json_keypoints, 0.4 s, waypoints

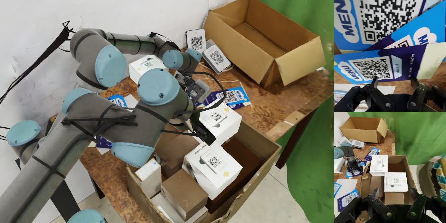R 379 -269 431, 47 2 -88, 2 -100 -1, 88. L 568 115 10, -59 -5 -81, 9 -100 0, 88. Camera -18 -615 1126, 41 50 -76, 77 -63 0
{"right": {"points": [322.7, -272.0, 537.6, 377.3, -215.7, 432.1, 379.8, -323.2, 430.8]}, "left": {"points": [638.2, 120.9, 106.5, 572.5, 61.2, 9.5, 563.0, 168.4, 9.6]}}

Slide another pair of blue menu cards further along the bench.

{"left": {"points": [663.7, 120.2, 104.6, 598.0, 60.9, 7.4, 588.8, 168.1, 7.7]}}
